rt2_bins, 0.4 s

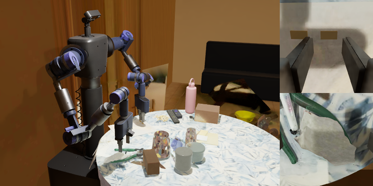R 410 -480 98, -1 1 -100, -2 -100 -1, 90. L 346 -14 34, 0 0 -100, 74 -68 0, 30. Camera 934 -1678 878, -32 88 -34, 94 34 0

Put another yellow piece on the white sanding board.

0 128 128 128 128 128 128 1 130 130 132 128 128 129 175
